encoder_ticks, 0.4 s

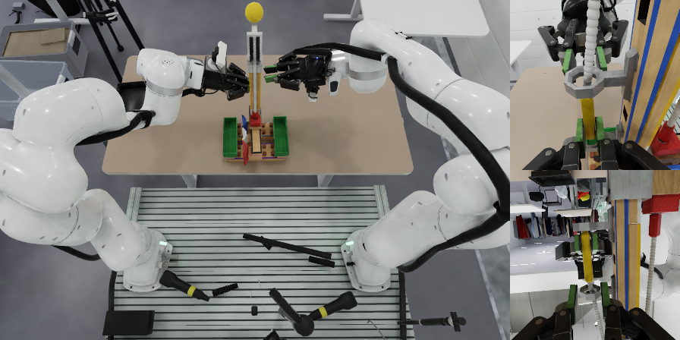R joints 41 -14 -21 -133 86 114 64, 444 -38 335, -2 98 -18, -100 -2 1, 26. L joints -50 -11 22 -132 -82 127 116, 444 8 280, 2 -94 -34, -100 -2 -1, 12. Camera -192 -1 1043, 41 1 -91, 0 -100 -1
2514,1892,1804,537,3026,3342,2772,26,1484,1926,2301,543,1112,3498,3372,12

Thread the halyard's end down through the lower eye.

2525,1913,1820,546,3056,3361,2752,26,1483,1924,2302,542,1110,3498,3374,0
